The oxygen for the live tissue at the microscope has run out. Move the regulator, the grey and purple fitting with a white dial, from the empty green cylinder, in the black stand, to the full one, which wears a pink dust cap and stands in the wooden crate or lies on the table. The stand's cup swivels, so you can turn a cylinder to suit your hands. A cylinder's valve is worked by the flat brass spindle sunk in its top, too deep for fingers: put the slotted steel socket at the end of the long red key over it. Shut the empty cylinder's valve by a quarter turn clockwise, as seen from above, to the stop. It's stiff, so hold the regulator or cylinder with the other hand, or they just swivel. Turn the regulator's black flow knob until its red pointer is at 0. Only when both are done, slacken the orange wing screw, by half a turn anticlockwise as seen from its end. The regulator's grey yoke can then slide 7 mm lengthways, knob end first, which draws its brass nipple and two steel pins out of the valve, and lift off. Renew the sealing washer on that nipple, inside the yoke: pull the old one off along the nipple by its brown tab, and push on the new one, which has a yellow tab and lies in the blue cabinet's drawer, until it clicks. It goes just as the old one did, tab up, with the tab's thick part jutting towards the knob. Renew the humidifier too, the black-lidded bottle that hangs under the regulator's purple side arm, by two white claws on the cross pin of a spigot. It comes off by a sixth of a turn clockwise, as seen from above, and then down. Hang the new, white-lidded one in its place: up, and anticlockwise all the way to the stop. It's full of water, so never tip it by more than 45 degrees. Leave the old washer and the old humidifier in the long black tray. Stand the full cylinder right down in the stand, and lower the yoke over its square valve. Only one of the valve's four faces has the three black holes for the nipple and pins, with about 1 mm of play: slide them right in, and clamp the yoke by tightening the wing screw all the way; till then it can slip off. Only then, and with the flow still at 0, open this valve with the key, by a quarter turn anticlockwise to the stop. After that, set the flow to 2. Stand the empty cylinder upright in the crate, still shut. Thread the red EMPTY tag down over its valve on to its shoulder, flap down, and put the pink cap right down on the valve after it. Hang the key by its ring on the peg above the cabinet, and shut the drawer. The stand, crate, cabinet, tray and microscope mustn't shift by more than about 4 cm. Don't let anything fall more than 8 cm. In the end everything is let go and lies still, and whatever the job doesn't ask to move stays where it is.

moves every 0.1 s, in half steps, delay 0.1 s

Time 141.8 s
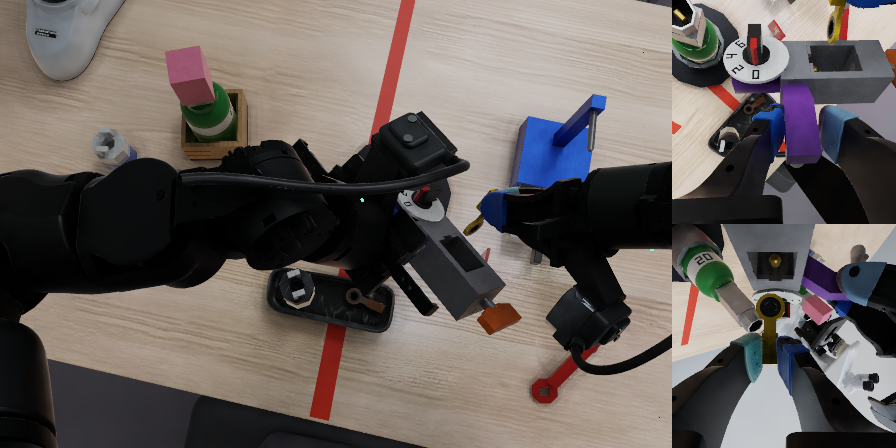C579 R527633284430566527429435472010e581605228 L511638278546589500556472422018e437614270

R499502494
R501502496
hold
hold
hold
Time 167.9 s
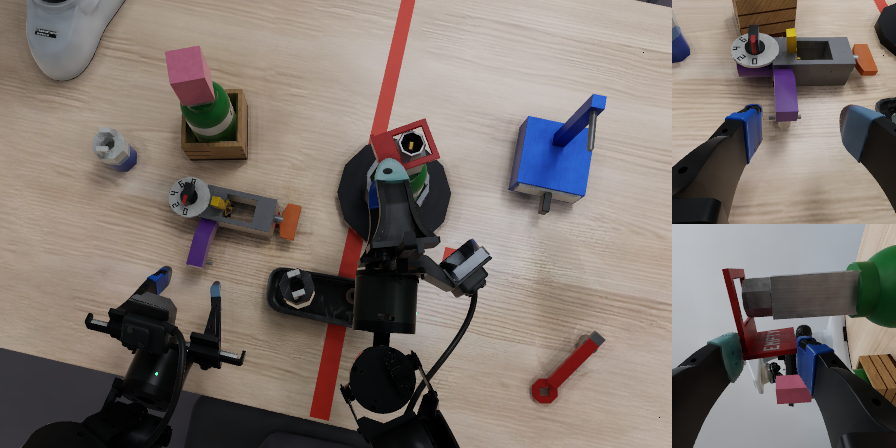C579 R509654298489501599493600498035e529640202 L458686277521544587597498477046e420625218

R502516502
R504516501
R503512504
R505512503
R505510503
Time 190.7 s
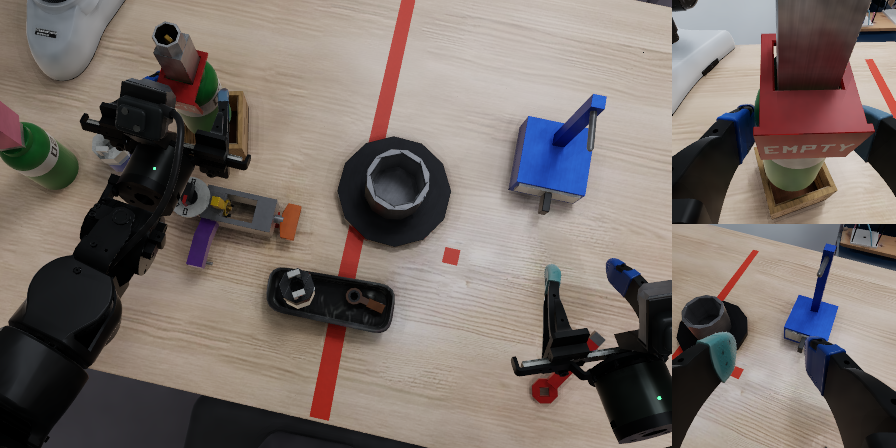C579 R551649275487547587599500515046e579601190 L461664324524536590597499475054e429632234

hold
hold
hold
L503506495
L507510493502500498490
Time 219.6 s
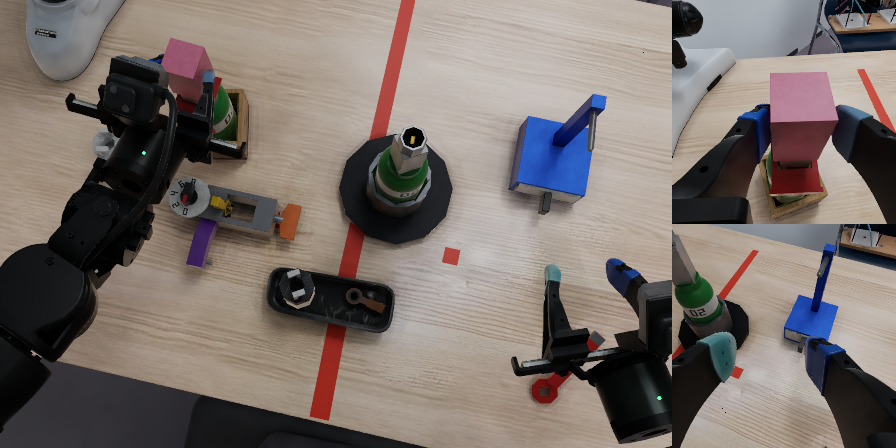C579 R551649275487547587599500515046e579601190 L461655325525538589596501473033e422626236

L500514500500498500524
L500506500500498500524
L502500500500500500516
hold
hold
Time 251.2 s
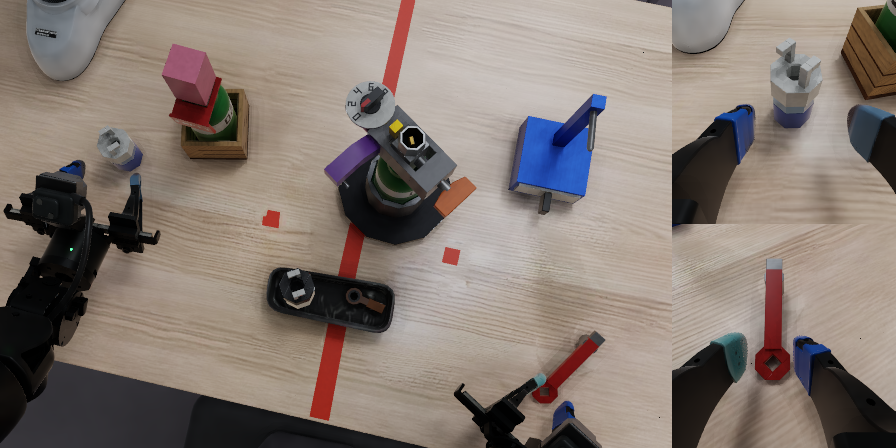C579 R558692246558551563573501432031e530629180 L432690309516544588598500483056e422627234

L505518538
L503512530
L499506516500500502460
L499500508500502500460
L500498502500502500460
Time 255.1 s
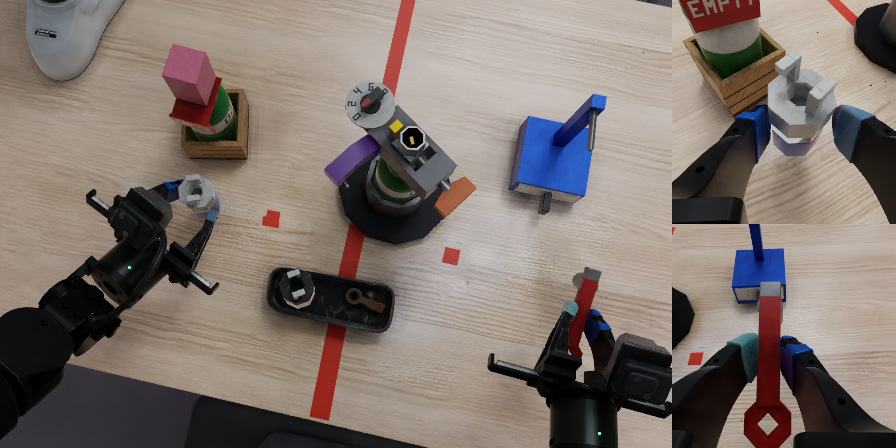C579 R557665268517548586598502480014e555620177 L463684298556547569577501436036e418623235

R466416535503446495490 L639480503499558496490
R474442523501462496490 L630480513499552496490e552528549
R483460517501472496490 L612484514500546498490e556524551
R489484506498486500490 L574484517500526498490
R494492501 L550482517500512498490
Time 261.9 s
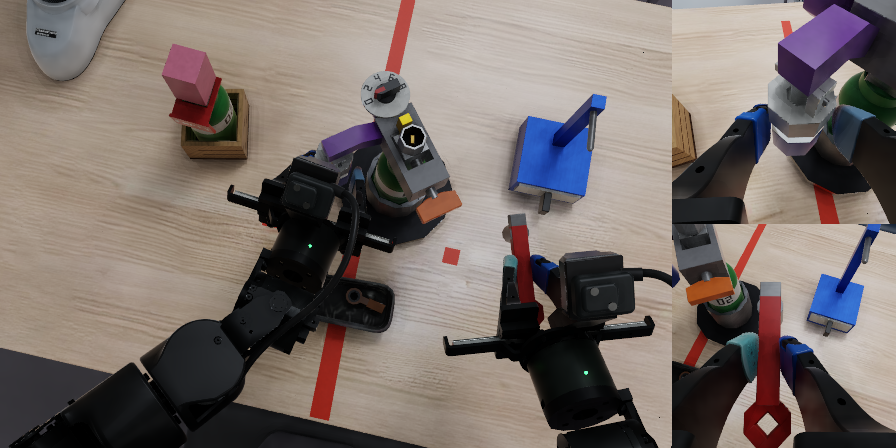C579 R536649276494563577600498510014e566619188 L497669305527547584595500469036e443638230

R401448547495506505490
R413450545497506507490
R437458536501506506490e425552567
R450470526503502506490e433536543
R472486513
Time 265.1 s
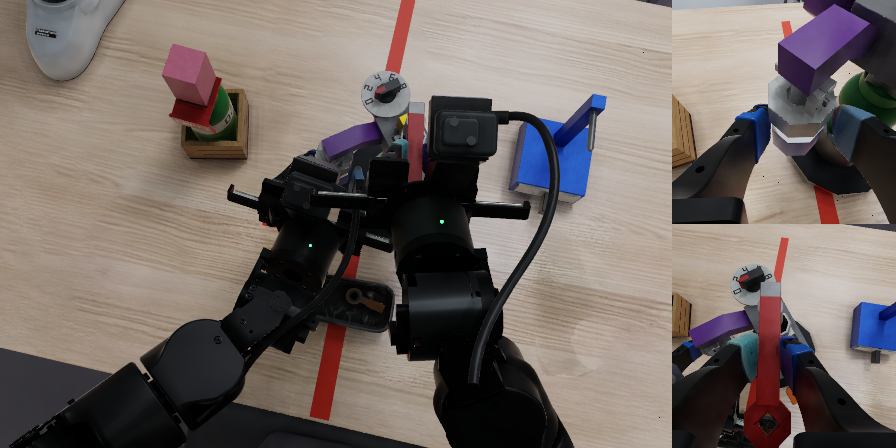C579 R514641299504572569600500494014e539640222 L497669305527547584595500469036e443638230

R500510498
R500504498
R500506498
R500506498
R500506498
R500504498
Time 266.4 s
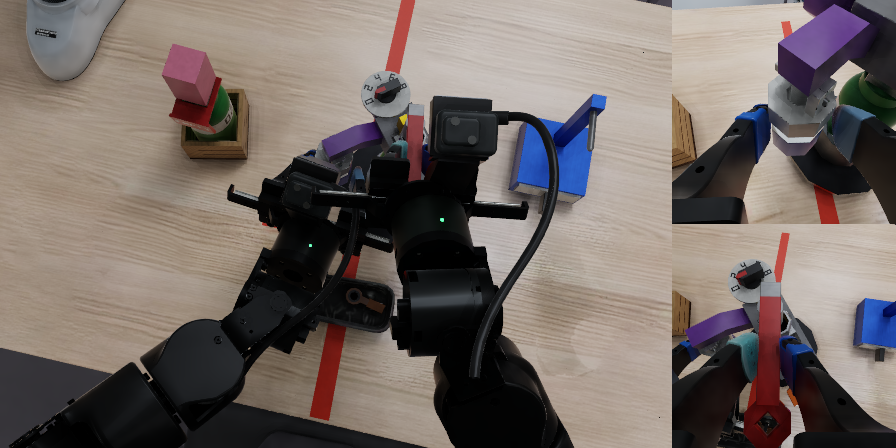C579 R514643299503573568600502494014e540640221 L497669305527547584595500469036e443638230

hold
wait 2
R502500500
R502502500
hold
hold
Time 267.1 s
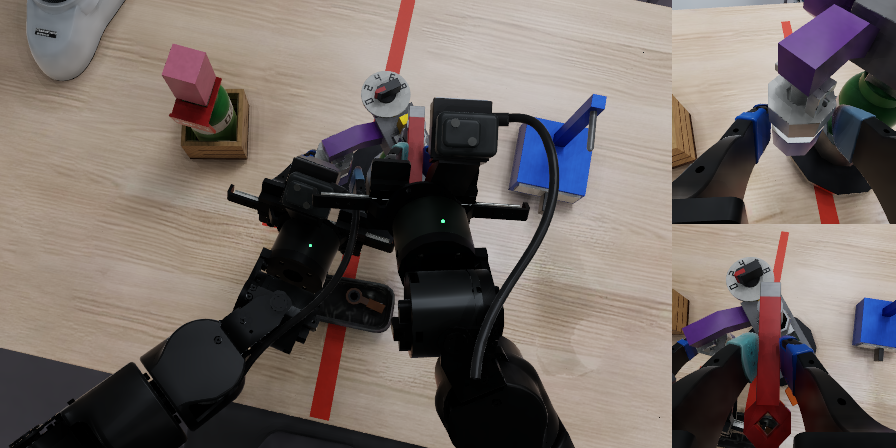C579 R515643298503573568600501494014e540640221 L497669305527547584595500469036e443638230

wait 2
R500506500
R500512500502500500490
R500516498
R499520496
R500518498
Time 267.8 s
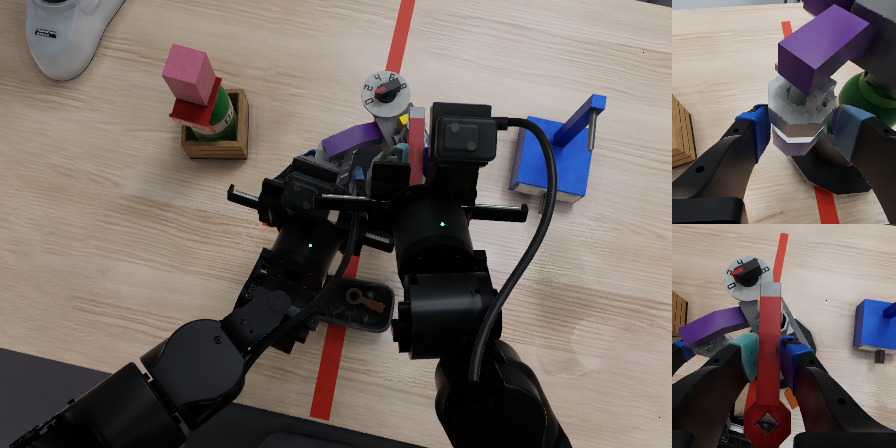C579 R515644299503572569600501494014e540640220 L497669305528547584595500469036e443638230

R500518498
R498512498
R498506498
R500504498
R500504498
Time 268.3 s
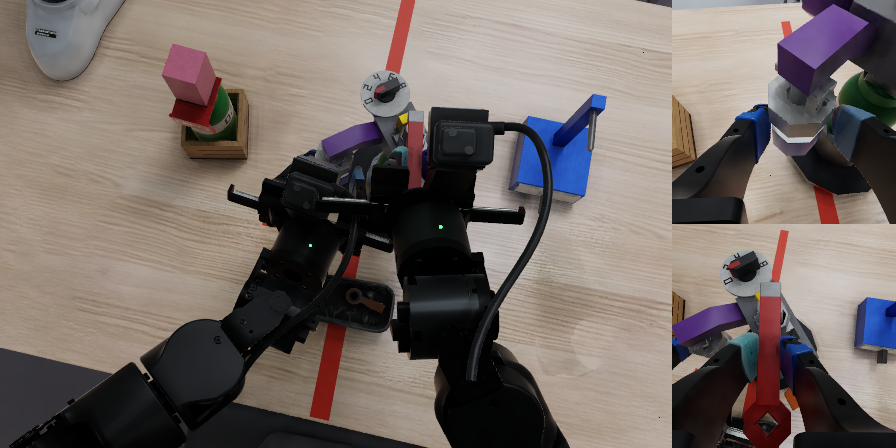C579 R515647299503572569600501494014e540640218 L497669305528547584595500469036e443638230

R498504498
R498504498
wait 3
R500502500
R500506500
R502504500500488500490 L499500504498510500490
R504502499500476500490 L500500510500518500490
R506500499500464500490 L503498518500526500490e483494515
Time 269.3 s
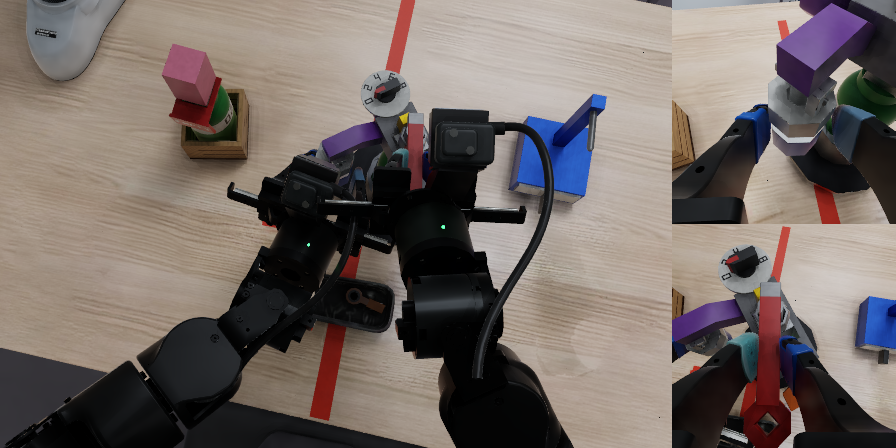C579 R515648299500573569600501498014e542640218 L497669305531547583594500465036e442637231

R510498500502458500490 L502498522500528500490
R510500500500452498490 L502500524500532500490
R513500502498450498490 L505498526500534500490
R513500504500448498490 L507498525500534500490
R515500505500448498490 L507498525502536500490
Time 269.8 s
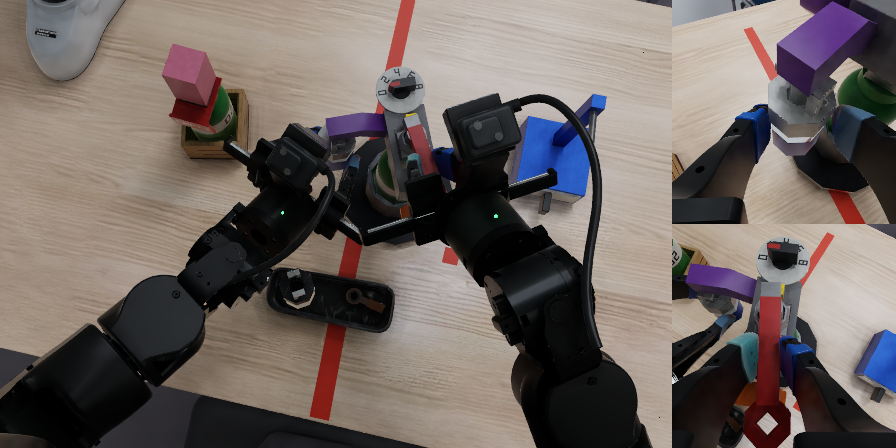C579 R517648299474573564593502536014e554636218 L498669310553548570580500440036e437635238

R514498508500448498490 L509498525502534500490
R514498508500450498490 L511498524500534500490
R514496512502454500490 L510498523500532500490
R510498512502456500490 L510500521500528500490
R508498509500462498490e537456544 L510500519500524500490
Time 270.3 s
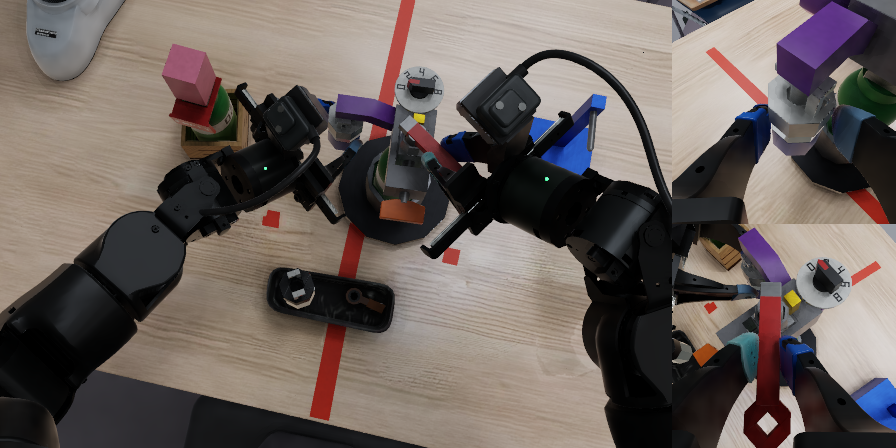C579 R520648300449572547569502572014e563629225 L501669315572547551558500418036e435631248

R506498509500468498490e564418549 L509500517500520500490
R507496505501478496490 L508496511500510498490
R513496504501492494490 L507496507
R504496499502510498490 L505496505
R497500492502522498490 L505494505
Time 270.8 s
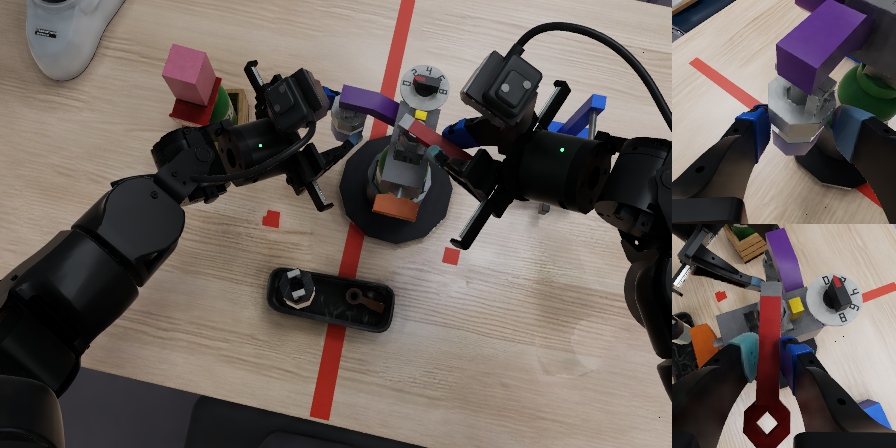C579 R520648302442572538557502582014e571619232 L502669317577548541547500412036e437629254

R494498491502530500490 L505496503
R494498491500530500490 L505496503
R497498492500516500490e508496486 L502498502e496494509
R497498494e508492497 Le496492509
hold
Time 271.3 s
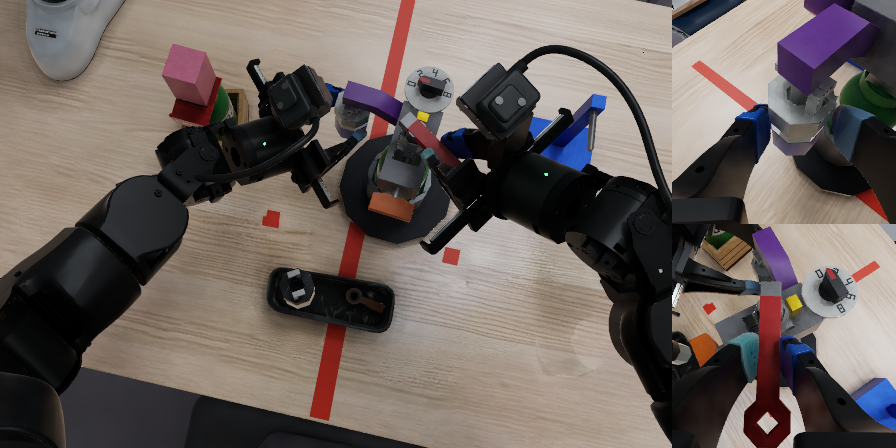C579 R519648301451572549572502569014e572620227 L503669317577547542548500412036e437629255

hold
hold
R500492498
R500484498
R500474500
R498468502
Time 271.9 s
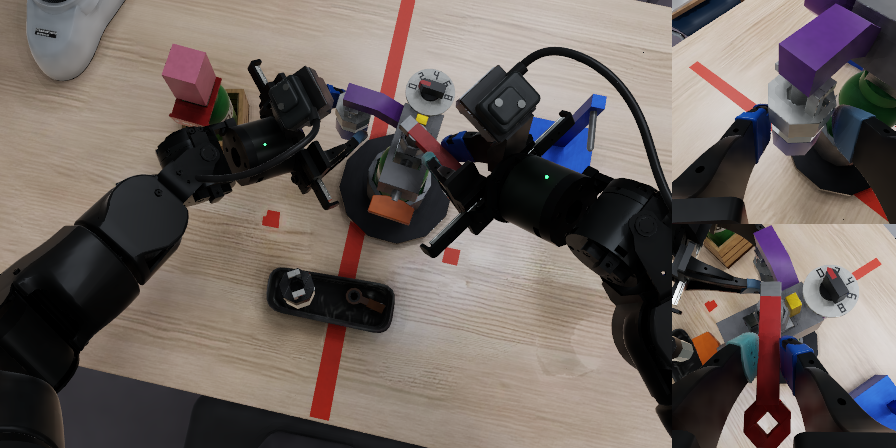C579 R519648300452574548572502569014e573619227 L503669317578547542547499412036e437628255

R499464504
R501460506
R513468492506500501490
R525478479507500503490
R537488467507500503490
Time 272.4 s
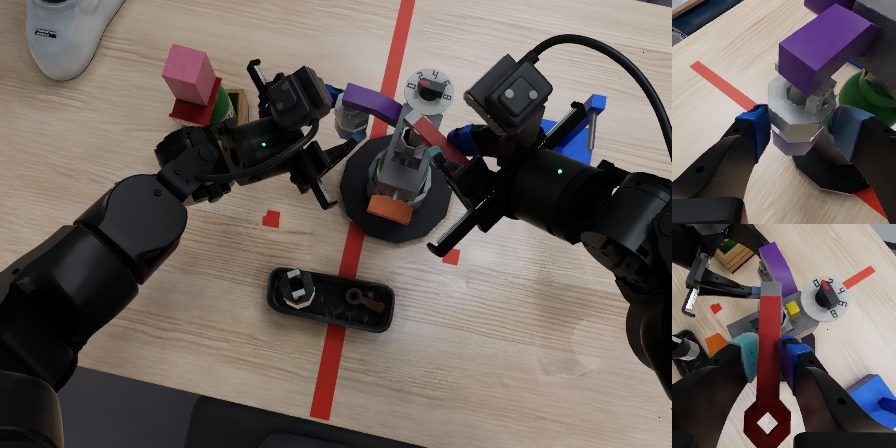C579 R521641299451572549572501570014e575617227 L503669317578547542548499412036e437628255

R543498457504498501490
R539498460502498502490
R534500465502500502490
R519498480
R508500490
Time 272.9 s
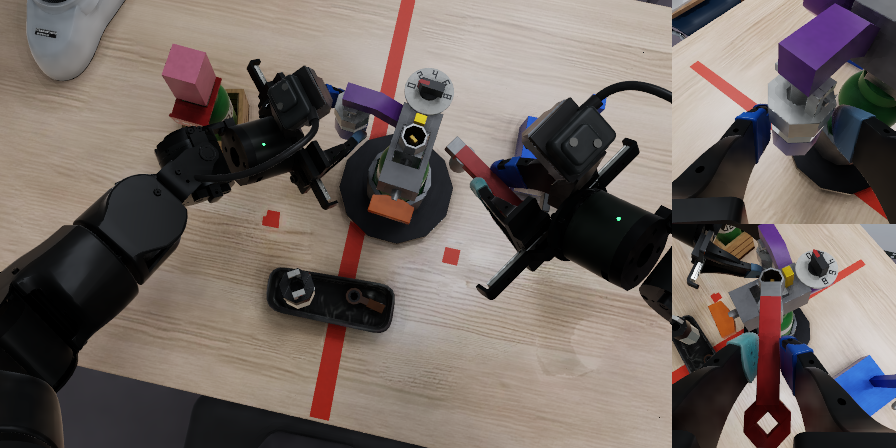C579 R529640292450569552572500569014e580611217 L503669317578547542548499412036e437628255

hold
R498496498
R496494501
R496494501
R498496500
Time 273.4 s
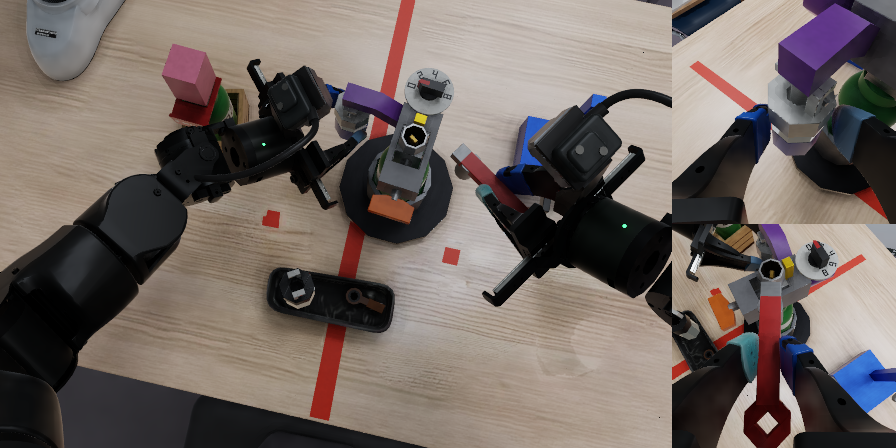C579 R530640291450570551572500569014e581610215 L503669317578547542548499412036e437628255

R498496500
R498496500
R498496500
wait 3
L495500495500488500490
L490500492500476500490
L487502482498462500490
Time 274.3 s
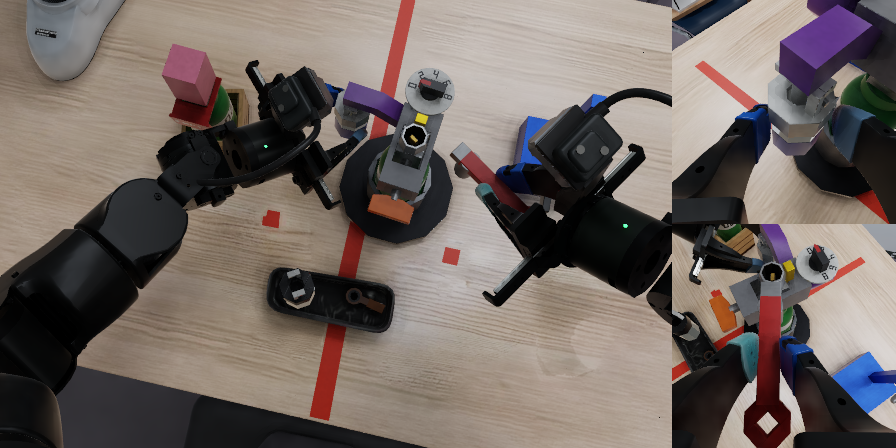C579 R530639291450569552572500570014e581610215 L502669317575547546552500415036e436629253

L486498480500454500490
L487496476500450498490
L487498476500450498490
L492498477500450498490
L492498477500450498490
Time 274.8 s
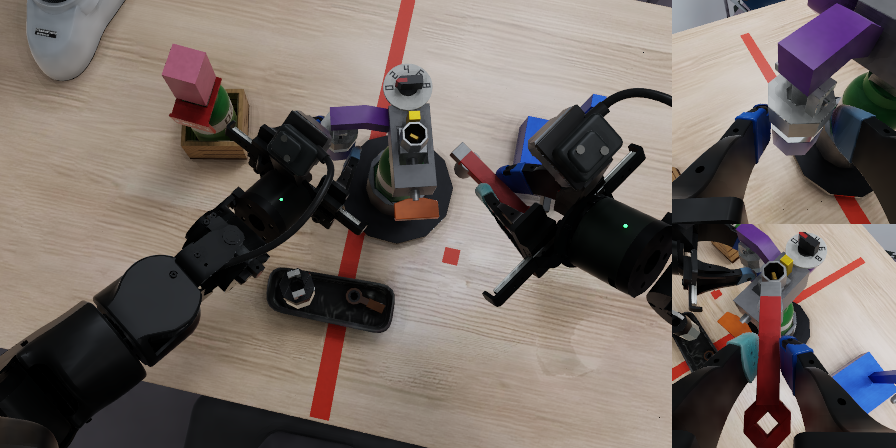C579 R530639291450569552572500570014e581610215 L499669311551547572582501442036e436634241

L494498479498454498490
L494500481498458498490
L496498489500470498490
L497500492500478500490e535510469
L496500499500488500518e524506477
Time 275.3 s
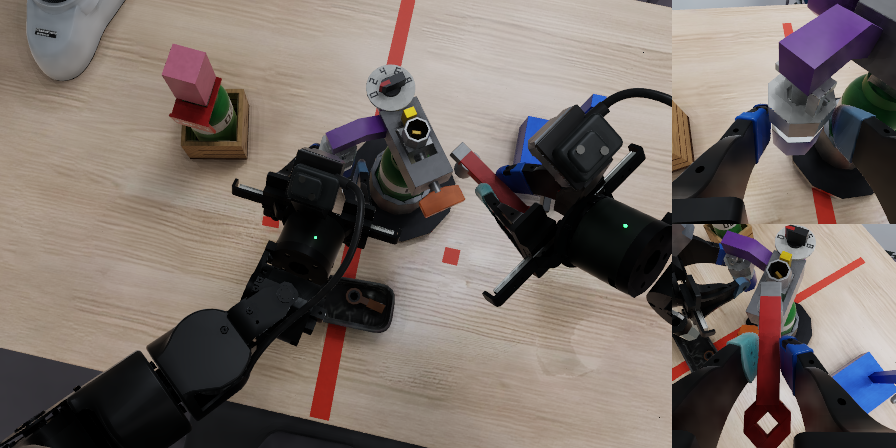C579 R530639291450569552572500570014e581610215 L498669306525547585596500472036e444638233

L494500501498492498518
L492500503500496500515
hold
L498504498
L498504498
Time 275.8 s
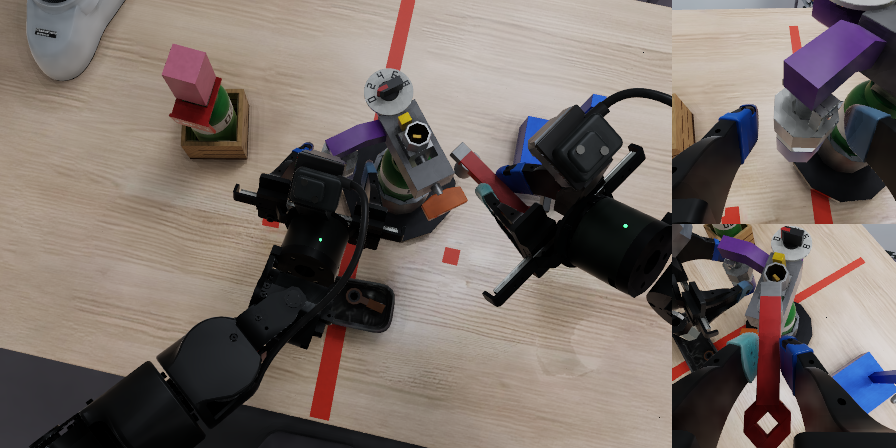C579 R530639291450569552572500570014e581610215 L498668307522546586597499475052e446638230

hold
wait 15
L494488479
L488476457
L492456455495518505472
L497442462488532510472e452486484
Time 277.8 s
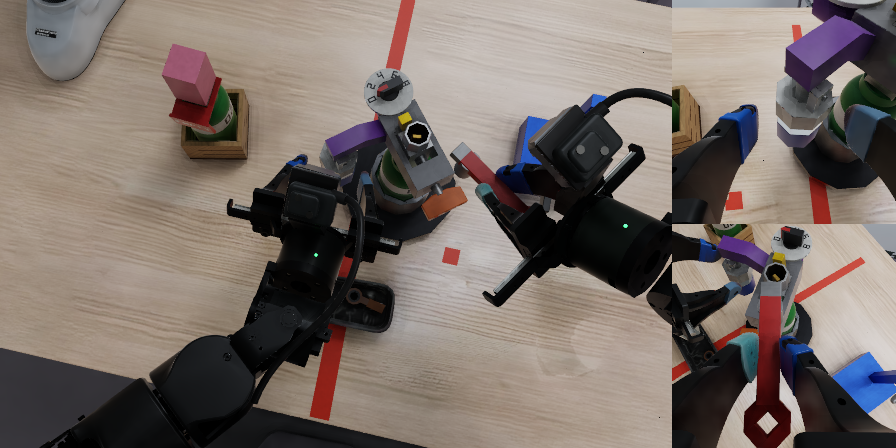C579 R529639291450569552572500570014e581610215 L496666301522548585597499475046e444638228

L504428491488544512484e454486517
L508430509482550513500
L505430530487552517500
L513430536489552516500
L519448549487552519500
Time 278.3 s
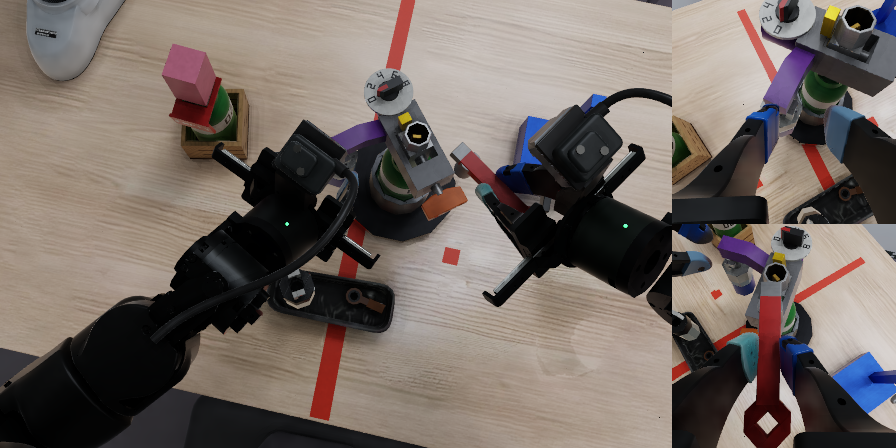C579 R529639291450569552572500570014e581610215 L498653299543564564581502442025e434634235

L522458563487550519500
L519476568487542517500
L518484566488536514500
L515494548490526510500
L510496533493518507500
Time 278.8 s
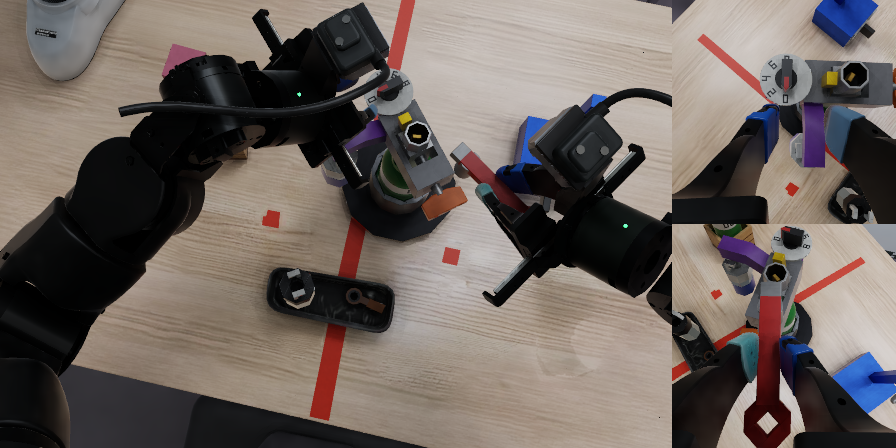C579 R529639291450569552572500570014e581610215 L504644314555578531548501412025e439626260

L503500514497508507500
L503500504
hold
hold
hold
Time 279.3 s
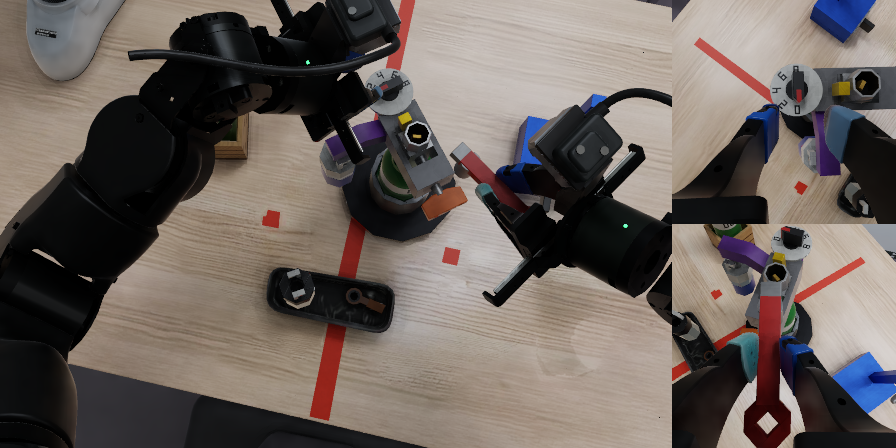C579 R529639291450569552572500570014e581610215 L505645316554580526544500410025e442623264

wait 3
L517516503502502500500
L534534508
L536540506
L526536507
L514520508500502500476
L506508501500502500476e499494506
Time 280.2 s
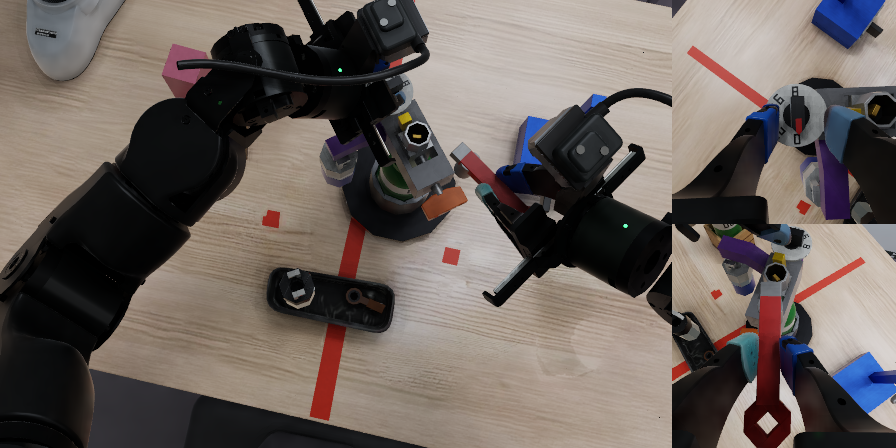C579 R529639291450569552572500570014e581610215 L511652318554580526543501410018e447624265

L500500502500500500489
L500500500500500498492
L500500500500500498492
L500500500500500498492
hold
hold
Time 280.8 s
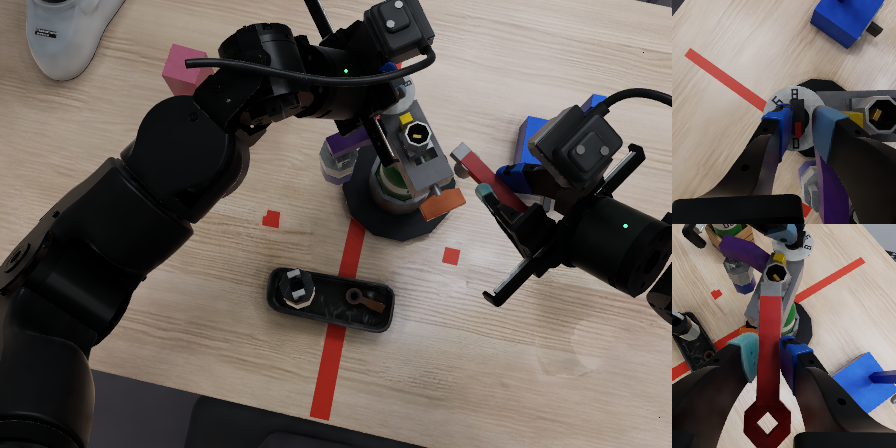C579 R529639291450569552572500570014e581610215 L512652318554580526542502409009e447624266

hold
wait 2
L491498494500510500492
L481500487500518500492
L470502483500522502492
L472500479500526502492
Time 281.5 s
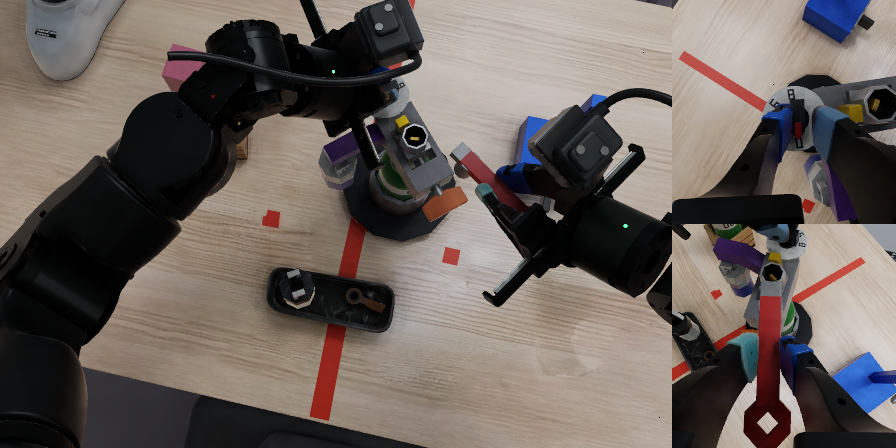C579 R529639291450569552572500570014e581610215 L510652317556580521534501406009e444623266

L480500481500522502492e465476508
L489500486500514502492e468474512
L494500491500508502516
L497500496500504502516
L498500498502502502512
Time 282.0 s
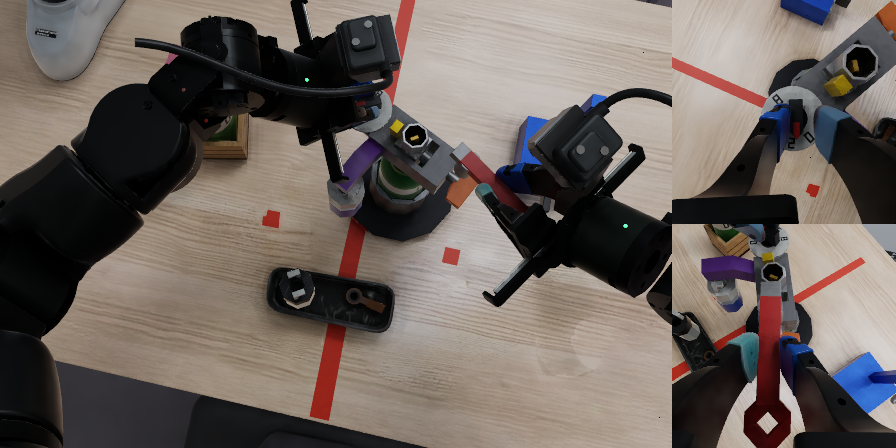C579 R529639291450569552572500570014e581610215 L506652313559580513522500402017e438619267

L496502501
L496502501
L494504501
L496504501
hold
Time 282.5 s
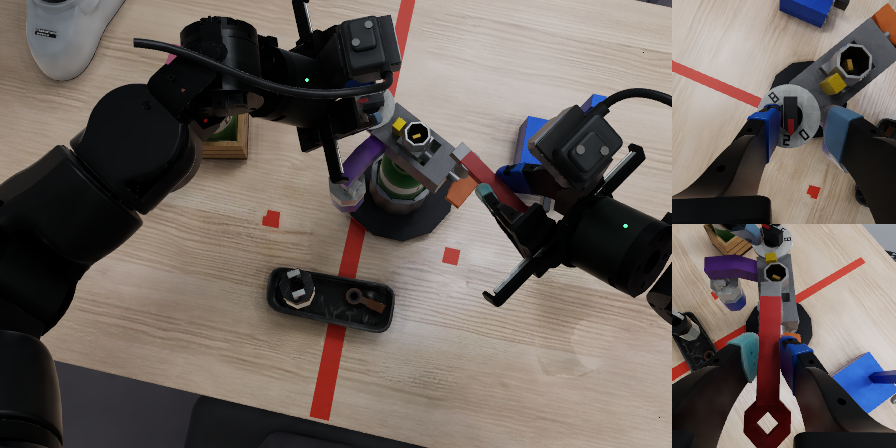C579 R529639291450569552572500570014e581610215 L507652313560579514521501402023e438619267

hold
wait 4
L495484497
L489466496
L488462500
L493462505e480472512
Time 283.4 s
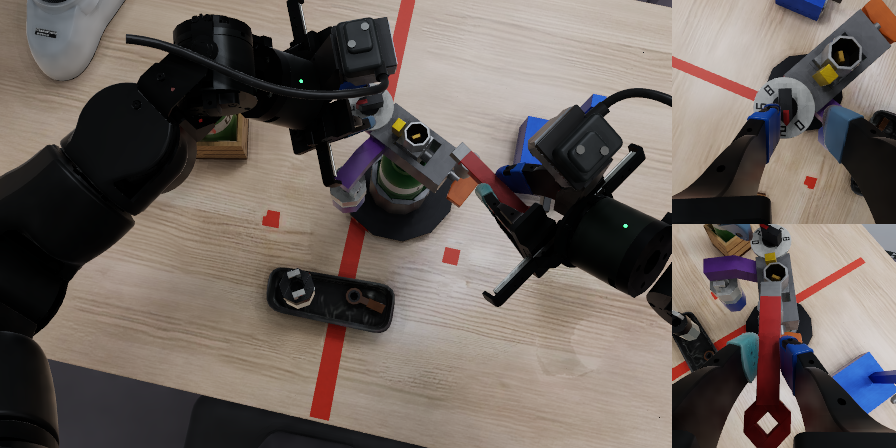C579 R529639291450569552572500570014e581610215 L505649312558580512520501402023e437618267

L497478505e486476511
L499490504
L502496500
L502496500
L500496502
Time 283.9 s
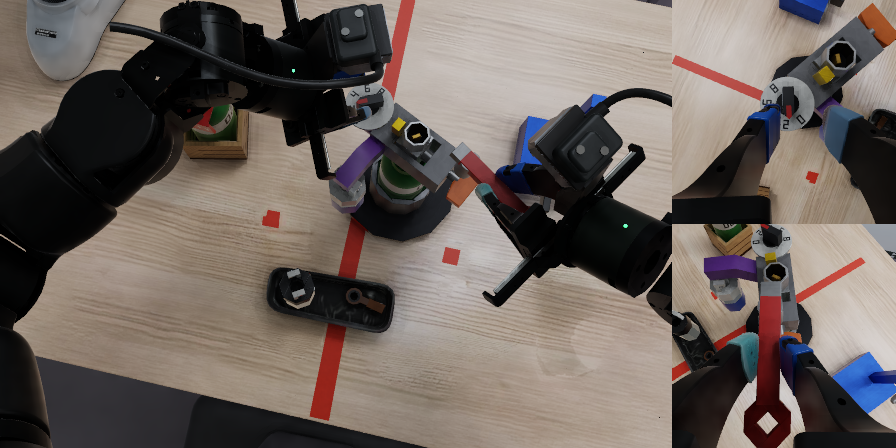C579 R529639291450569552572500570014e581610215 L504646312558580514521502402023e434615268

hold
hold
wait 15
L504512501497500515500
L507522505493502528500
L515528505490504534500
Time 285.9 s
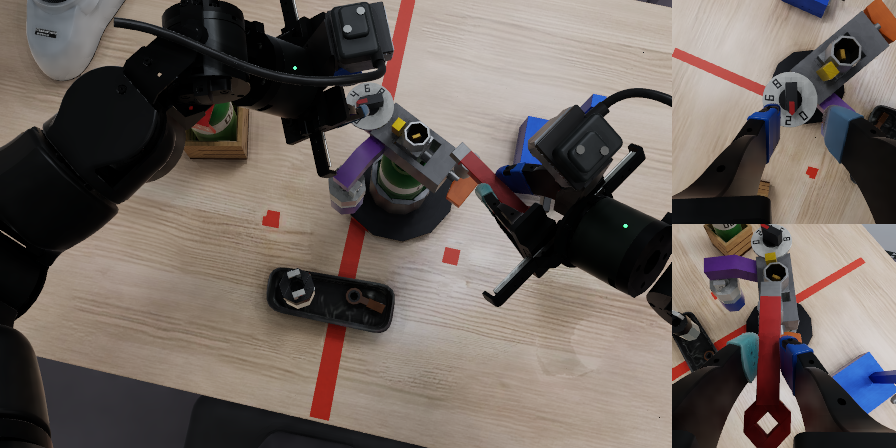C579 R529639291450569552572500570014e581610215 L503647313553584513521501402024e436614269

L516532507491504538500
L513526506494504532500
L511516502494502521500e533474522
L502508502496500511477e513478514
L501502504501502506477
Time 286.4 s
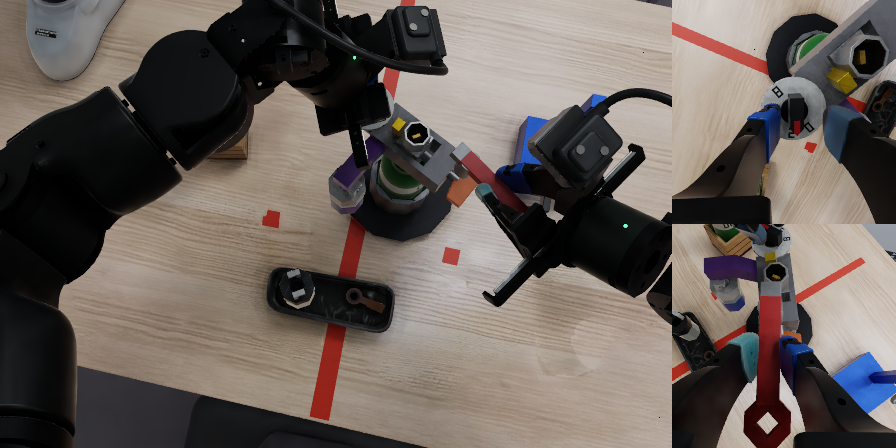C579 R529639291450569552572500570014e581610215 L506653314531595505519499402017e446610276

L502500500500502502490
L504500499500502500492
L504500499502502500492
L502500500502500500492
L502500500500508500492
L500500500500516502492
